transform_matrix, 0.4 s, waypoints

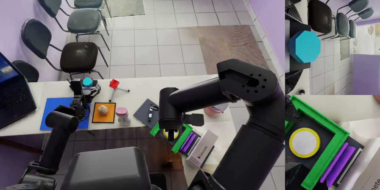R 307 -226 60, 2 -13 -99, -99 12 -3, 83. L 607 222 33, 86 -2 -51, -3 -100 0, 90. Camera 81 -72 919, 45 -2 -89, -4 -100 0
right matrix: -0.119 -0.993 0.017 0.307 -0.985 0.116 -0.127 -0.226 0.125 -0.032 -0.992 0.060; gripper: 0.083
left matrix: 0.508 -0.025 0.861 0.607 -0.014 -1.000 -0.021 0.222 0.861 -0.001 -0.508 0.033; gripper: 0.090

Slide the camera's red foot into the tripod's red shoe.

right matrix: -0.119 -0.993 0.017 0.307 -0.985 0.116 -0.127 -0.226 0.124 -0.032 -0.992 0.060
left matrix: 0.474 -0.270 0.838 0.551 -0.207 -0.959 -0.193 0.272 0.856 -0.082 -0.511 0.125; gripper: 0.049
